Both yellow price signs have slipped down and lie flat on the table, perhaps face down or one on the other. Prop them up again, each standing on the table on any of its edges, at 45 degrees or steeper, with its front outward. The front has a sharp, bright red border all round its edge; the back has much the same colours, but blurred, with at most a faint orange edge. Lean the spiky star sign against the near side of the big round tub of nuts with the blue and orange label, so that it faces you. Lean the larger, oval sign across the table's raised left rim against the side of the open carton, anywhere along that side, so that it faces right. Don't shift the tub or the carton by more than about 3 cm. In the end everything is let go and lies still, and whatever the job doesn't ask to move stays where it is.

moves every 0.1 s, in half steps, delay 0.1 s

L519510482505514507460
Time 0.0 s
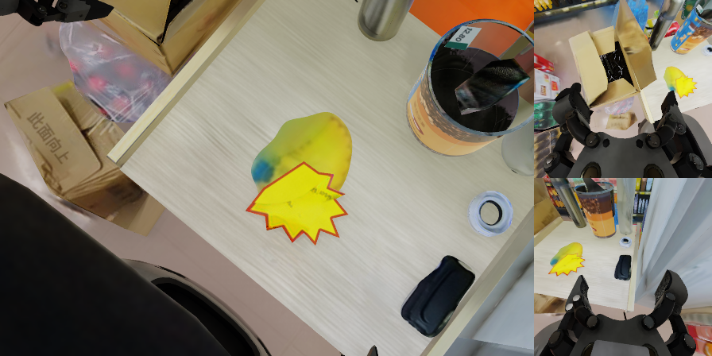C581 R550721233549525584587499450121e497655123 L453685343568557546557499418121e382674244

L536520465509528513460
L547526455510534518460
L547526455510534518460
L547524455512536516460
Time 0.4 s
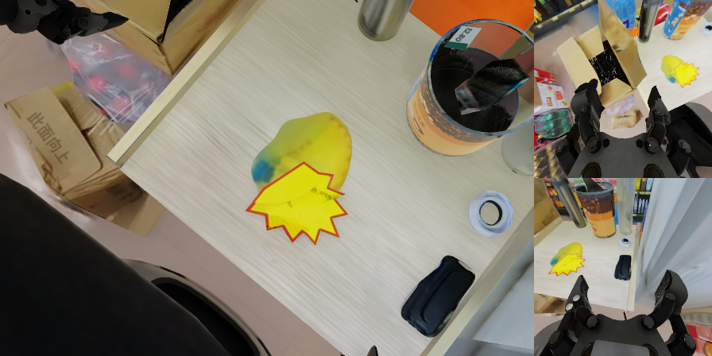C581 R550721233549525584587499450121e497655123 L460689336570561537540509409072e379673246

L547522455512534516460e466484539
L545524456512534516460e461480549
L545526453512536516464
L547526455510536518479
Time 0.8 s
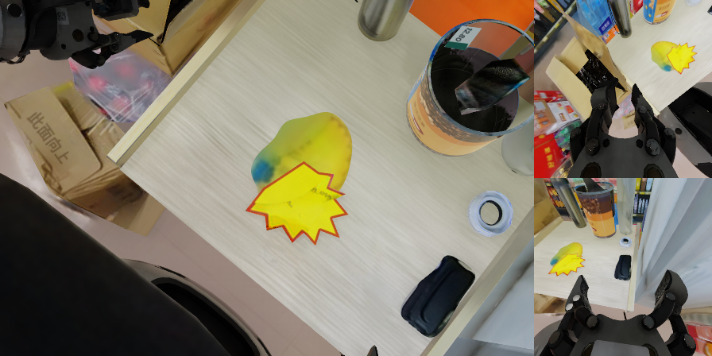C581 R550721233549525584587499450121e497655123 L469694327570567525515520403013e374670254

L548526457512536516500e482484571
L548530461512534516500e483480580
L547536459510536518500
L551536464512536516500
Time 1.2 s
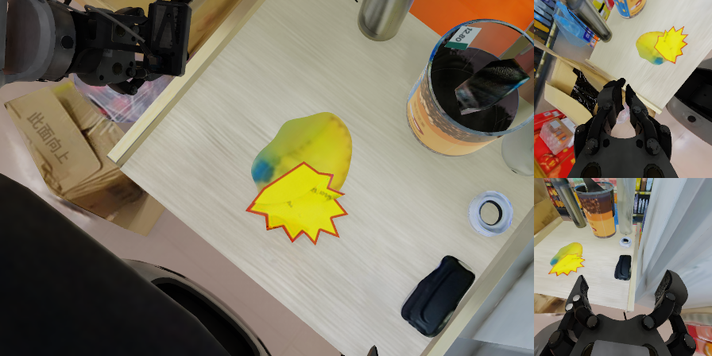C581 R550721233549525584587499450121e497655123 L478701318566574513488528405000e372668267

L554538469512534516500e526494582
L533522481507520510500e508482570
L530524484508520511500
L543536477510528515500
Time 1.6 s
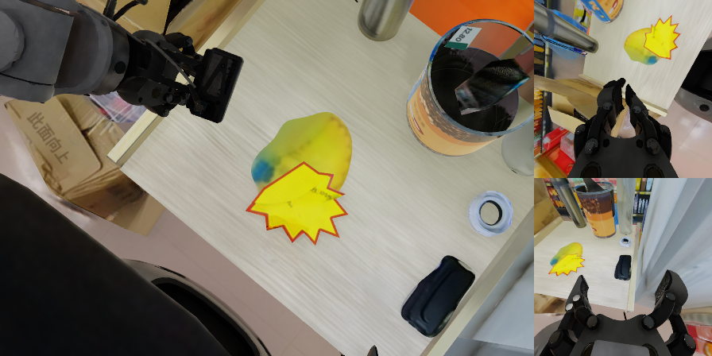C581 R550721233549525584587499450121e497655123 L487707312560580505466531411000e376667280

L538524481506522508500e531492554
L539524482506520508500e531486559
L542536480510528515500
L533526481507522510500
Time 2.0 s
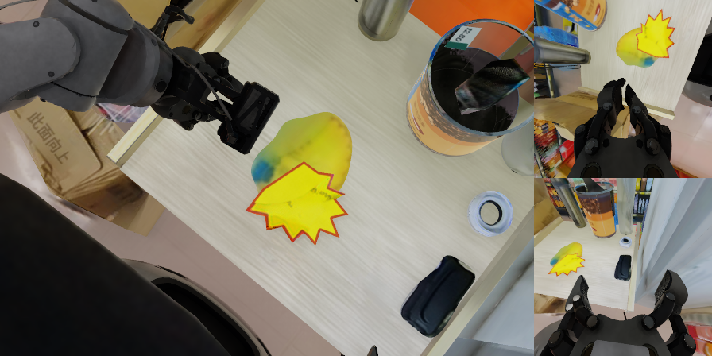C581 R550721233549525584587499450121e497655123 L494714308554584500449532420000e384666290

L537524483509520509500e544494542
L544536479512528514500e562492549
L533524484507522510500
L537524483507522510500
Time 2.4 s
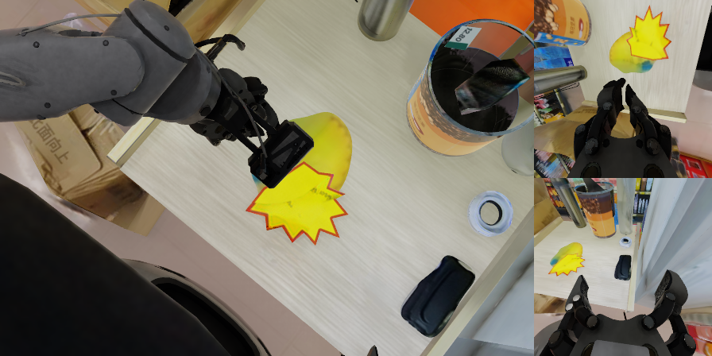C581 R550721233549525584587499450121e497655123 L502720304546589497434532432000e394666297

L545536478509528513500e573492534
L538524481506520508500e554482538
L535524487510520510500
L544534479510528515500
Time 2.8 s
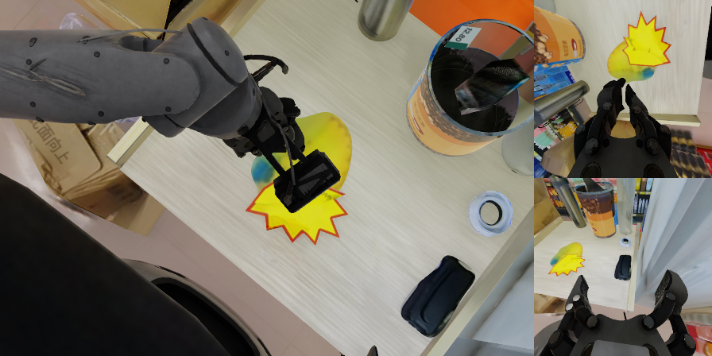C581 R550721233549525584587499450121e497655123 L509726300539592494422529445000e406665302

L537524479507520510500e561484523
L537524483507520510500e564474528
L542536483510530515500
L536524485507522510500
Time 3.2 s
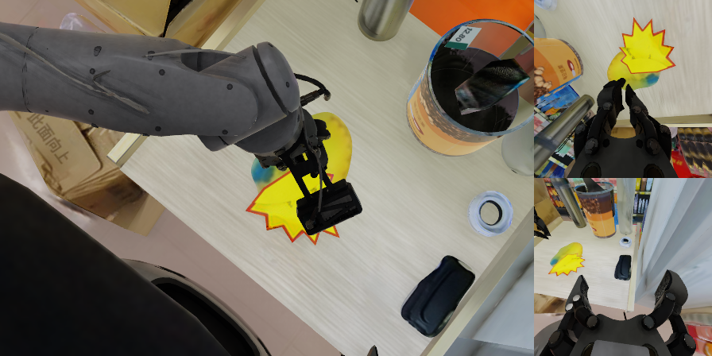C581 R550721233549525584587499450121e497655123 L516732295529595493411524461000e419662306

L536524485509520509500
L543536482512528514500e598450514
L533524484508522511500e580454512
L530520494510518510500
